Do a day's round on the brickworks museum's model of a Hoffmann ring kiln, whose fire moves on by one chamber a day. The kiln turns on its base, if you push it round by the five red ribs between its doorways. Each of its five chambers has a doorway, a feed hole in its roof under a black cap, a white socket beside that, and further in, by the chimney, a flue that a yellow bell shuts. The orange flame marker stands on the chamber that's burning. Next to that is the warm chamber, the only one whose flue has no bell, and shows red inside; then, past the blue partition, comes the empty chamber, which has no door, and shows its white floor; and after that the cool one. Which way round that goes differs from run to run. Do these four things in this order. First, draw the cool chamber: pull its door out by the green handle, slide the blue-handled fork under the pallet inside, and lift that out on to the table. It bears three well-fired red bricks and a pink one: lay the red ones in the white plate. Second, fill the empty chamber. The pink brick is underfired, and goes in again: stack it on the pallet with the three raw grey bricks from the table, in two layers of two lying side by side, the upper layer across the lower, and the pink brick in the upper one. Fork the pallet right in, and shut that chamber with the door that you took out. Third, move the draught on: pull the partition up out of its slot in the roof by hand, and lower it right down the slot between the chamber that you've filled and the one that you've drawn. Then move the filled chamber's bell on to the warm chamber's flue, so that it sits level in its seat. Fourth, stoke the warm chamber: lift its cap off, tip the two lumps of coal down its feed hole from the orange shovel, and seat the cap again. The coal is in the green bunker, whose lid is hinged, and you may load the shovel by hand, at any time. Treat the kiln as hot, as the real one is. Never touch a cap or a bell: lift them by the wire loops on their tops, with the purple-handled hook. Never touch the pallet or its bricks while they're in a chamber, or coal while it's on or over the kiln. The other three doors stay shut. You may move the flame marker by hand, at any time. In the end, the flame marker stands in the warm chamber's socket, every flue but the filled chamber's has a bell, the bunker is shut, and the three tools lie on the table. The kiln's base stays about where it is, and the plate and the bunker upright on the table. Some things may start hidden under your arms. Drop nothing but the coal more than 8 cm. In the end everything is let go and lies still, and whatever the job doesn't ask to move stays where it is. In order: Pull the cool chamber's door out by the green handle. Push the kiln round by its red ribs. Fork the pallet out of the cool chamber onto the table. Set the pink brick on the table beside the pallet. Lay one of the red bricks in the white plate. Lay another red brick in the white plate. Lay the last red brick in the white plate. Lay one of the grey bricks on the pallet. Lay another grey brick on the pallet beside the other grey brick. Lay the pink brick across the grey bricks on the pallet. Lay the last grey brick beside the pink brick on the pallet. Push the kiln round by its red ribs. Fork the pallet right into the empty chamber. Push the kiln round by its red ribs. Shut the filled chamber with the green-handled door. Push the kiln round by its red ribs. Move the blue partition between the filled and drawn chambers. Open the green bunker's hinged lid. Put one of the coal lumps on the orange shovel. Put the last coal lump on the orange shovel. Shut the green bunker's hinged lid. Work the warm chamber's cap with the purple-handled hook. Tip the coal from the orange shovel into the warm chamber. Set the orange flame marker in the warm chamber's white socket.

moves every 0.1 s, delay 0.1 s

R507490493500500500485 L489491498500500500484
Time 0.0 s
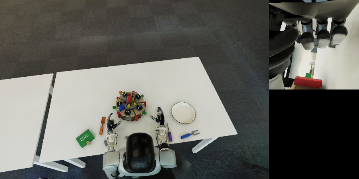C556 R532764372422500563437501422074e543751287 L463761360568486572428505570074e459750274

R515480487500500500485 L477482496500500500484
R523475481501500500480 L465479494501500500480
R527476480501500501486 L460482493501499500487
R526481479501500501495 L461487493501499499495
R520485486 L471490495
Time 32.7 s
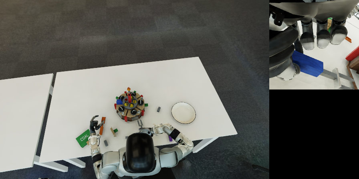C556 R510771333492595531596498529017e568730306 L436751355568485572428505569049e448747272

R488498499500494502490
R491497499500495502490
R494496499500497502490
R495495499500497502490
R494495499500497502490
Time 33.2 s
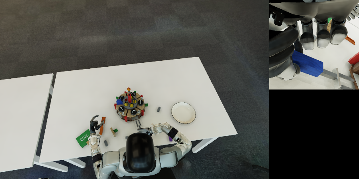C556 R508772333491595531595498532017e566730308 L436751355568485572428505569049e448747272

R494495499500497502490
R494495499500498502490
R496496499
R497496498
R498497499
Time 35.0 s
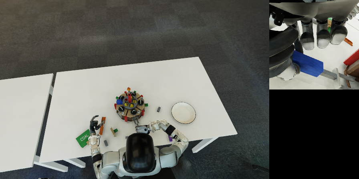C556 R505772338489595530594500534017e563730312 L436751355568485572428505569049e448747272

R500501502
hold
R498501508
R496500514
R495501517
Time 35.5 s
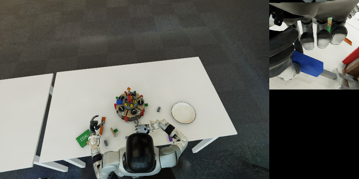C556 R503772341488594531594500534017e560730314 L436751355568485572428505569049e448747272

R497502517
R496502517
R496502519
R497502518
R497502518e491489513
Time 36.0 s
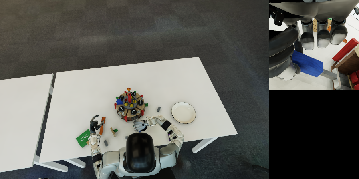C556 R500772348489595530594500534017e556728319 L436751355568485572428505569049e448747272

R498501515e493488512
R497501512
R498501506
R499500503
R500496502503500502490
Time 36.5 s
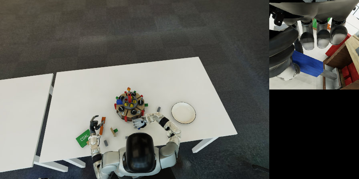C556 R500773351489595530594500534017e553725322 L436751355568485572428505569049e448747272

R500493501506500503490
R499493501506500503490
R498494502504500502490
R500495497
R504497491
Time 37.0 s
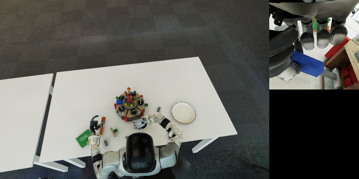C556 R500772350488593534594500534017e556726320 L436751355568485572428505569049e448747272

R505497486
R503496485
R502495485
R502495485502500502490
R503495484502500502490e514497490
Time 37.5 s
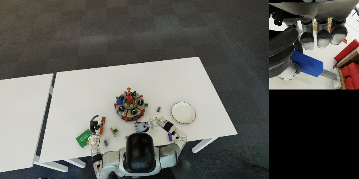C556 R504772342488593534594499534017e561727316 L436751355568485572428505569049e448747272

R502495485502500502490e513496490
R501497486
R499499490
R501498494
R501499494
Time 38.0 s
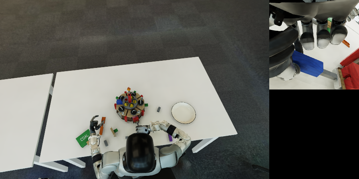C556 R505771338487592536594500534017e566726312 L436751355568485572428505569049e448747272

R502499492
R501498492
R502498493
R501498495
R500498498
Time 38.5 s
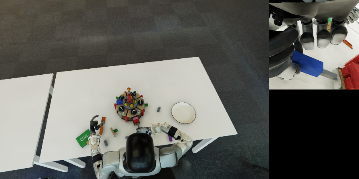C556 R506771334487593535594500535017e567726311 L436751355568485572428505569049e448747272

hold
hold
hold
hold
hold
hold
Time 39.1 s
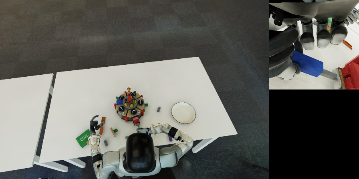C556 R506771334487592536594500534017e569725309 L436751355568485572428505569049e448747272

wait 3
R508495499500506500490
R516489498499511500490
R524487497499514500490
R527488497499513501490
R531495496499513501490
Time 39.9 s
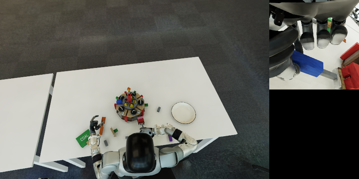C556 R515768333494593536598499519017e573722304 L436751355568485572428505569049e448747272

R527499497500512502490
R520501498500509502490
R512506501500508501490
R507511501500507500490
R506514501500506500490
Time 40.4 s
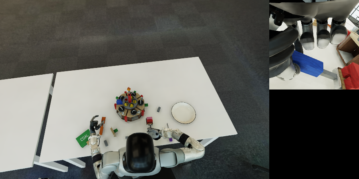C556 R523770332498594535600501504017e578718296 L436751355568485572428505569049e448747272

R506511501500504499490
R504507500
R502504498
R502503498
R501507498
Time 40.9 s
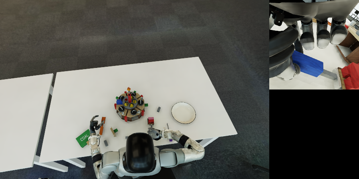C556 R524771332499594535600501500017e578720295 L436751355568485572428505569049e448747272

R501510498
R502511499
R502511499
R502511499
R502509498
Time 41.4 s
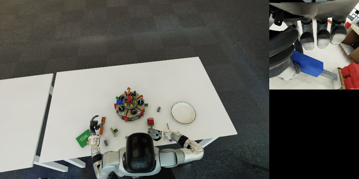C556 R524775332499594535600501500017e577721295 L436751355568485572428505569049e448747272

R502507498
R501506498
R501505499
R501504498
R501503498500499499522
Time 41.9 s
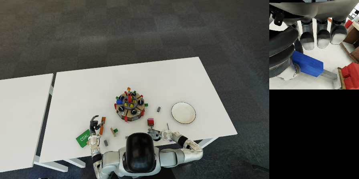C556 R525776333499593536600501500018e577722295 L436751355568485572428505569049e448747272

R501503498500499499522
R500503497499499499514
R500503497
R501502497
R501501499
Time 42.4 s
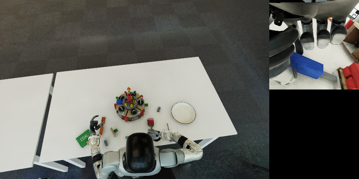C556 R524777332499594535600501501031e577723295 L436751355568485572428505569049e448747272

hold
hold
hold
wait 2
R500491499
R500482497
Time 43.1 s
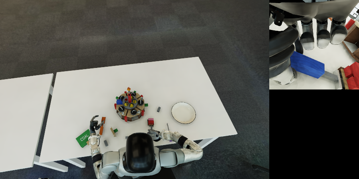C556 R525777332501594535600499501031e577721296 L436751355568485572428505569049e448747272

R499471505500500501509
R496465515501500502509
R496470526500500502512
R497478532499500501509
R500485534499501501505
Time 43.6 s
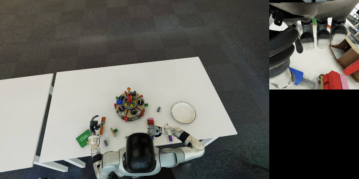C556 R524764341500593536600500502045e577717301 L436751355568485572428505569049e448747272

R503490535499502500507
R502493533499501501507
R502496531
R504498525
R503502520
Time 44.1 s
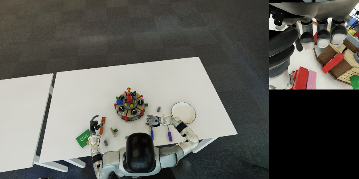C556 R524762354499594535600500501050e572718310 L436751355568485572428505569049e448747272

R503503516
R502504514
R501502512
R501502512
R501501511
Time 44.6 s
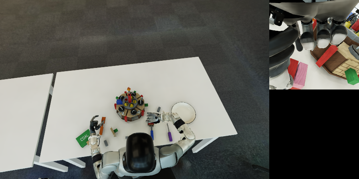C556 R524764358500594534600500501050e569718314 L436751355568485572428505569049e448747272

R501501511
R500500510
R500499508
R500498506
R499497504
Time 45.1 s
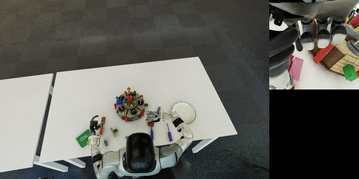C556 R525765361500594534600500501050e567719316 L436751355568485572428505569049e448747272

R498496503
R498496503
R498496503
R498496503
R499497502
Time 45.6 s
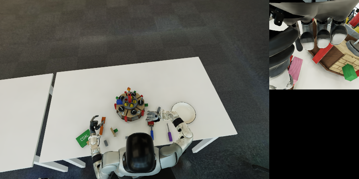C556 R524765361500594535600500501050e567719316 L436751355568485572428505569049e448747272

R500498502
R500498501
hold
hold
hold
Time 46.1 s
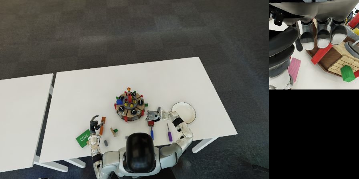C556 R524764361500594535600500501050e567719316 L436751355568485572428505569049e448747272

hold
R500505501
R500509502
R501511502
R502512500
R501512500
R501513500
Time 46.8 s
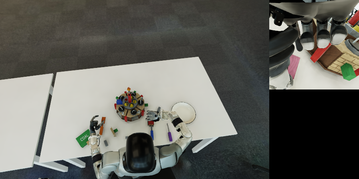C556 R524767363499593536600501501050e566720317 L436751355568485572428505569049e448747272

R501511500
R501509499
R501508498
R501506498
R501505498
